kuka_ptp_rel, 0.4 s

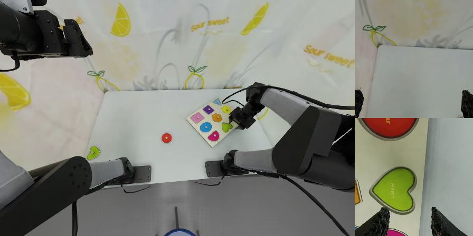R joints -21 80 49 -58 1 33, 203 -312 62, 1 -2 -100, -82 -57 1, 41. L joints 16 79 123 -90 12 9, 271 277 419, 70 0 -71, 3 -100 2, 94. Camera -32 30 586, 49 -6 -87, -7 -100 3

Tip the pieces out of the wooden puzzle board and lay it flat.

R: PTP_REL {A1 0.03, A2 -0.03, A3 -0.04, A4 0.00, A5 0.03, A6 -0.14}
R: GRIP(40.4)
